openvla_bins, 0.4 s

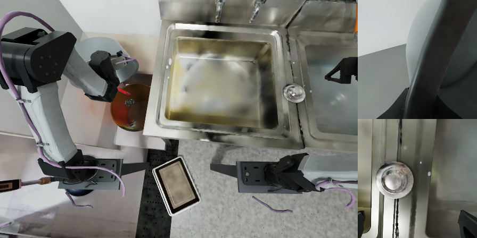R 510 -129 456, 1 -4 100, 100 2 -1, 89. L -342 -277 641, -48 -75 46, -5 55 84, 14. Camera 712, -1 -27 -96

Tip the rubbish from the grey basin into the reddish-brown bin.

128 128 128 128 128 128 255 130 115 92 128 158 130 0
